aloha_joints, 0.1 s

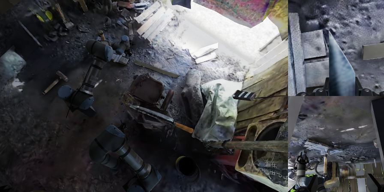R joints 6 -147 -142 77 70 -168, 172 63 424, 25 83 -50, -96 30 0, 79. L joints -62 -165 -67 -38 90 6, 726 683 153, 0 0 -100, 37 -93 0, 41. Camera 207 -277 1946, 19 24 -95, 78 -62 0
[-1.083, -2.873, -1.177, -0.663, 1.569, 0.103, 0.47, 0.103, -2.571, -2.481, 1.348, 1.227, -2.933, 0.91]

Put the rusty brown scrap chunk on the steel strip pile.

[-1.024, -2.983, -1.090, -0.642, 1.569, 0.037, 0.01, 0.103, -2.571, -2.481, 1.348, 1.227, -2.933, 0.90]
